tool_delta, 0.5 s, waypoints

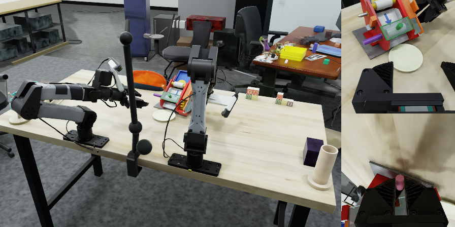R 142 700 1318, -12 84 52, -47 42 -78, 15. L -131 609 1235, 86 32 40, 42 -2 -91, 93. Camera 740, 0 49 87, 100 0 0

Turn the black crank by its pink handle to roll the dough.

R489514470500500500498 L501500500500500500501
